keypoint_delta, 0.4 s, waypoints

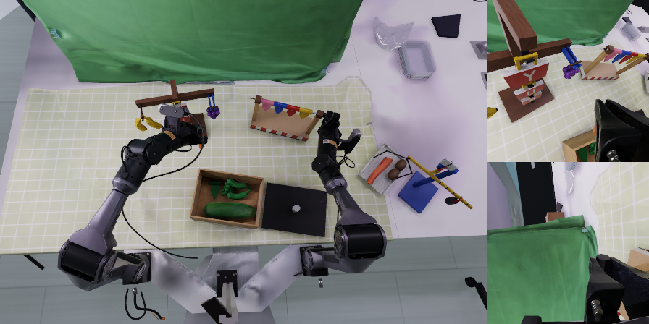R 337 860 439, 23 34 91, -7 94 -33, 17. L -86 796 355, 50 66 56, 86 -34 -37, 6. Camera 1045, 5 95 30, 100 -6 0

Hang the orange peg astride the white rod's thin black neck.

R500500500500506498501494502 L595484562519407545532398548
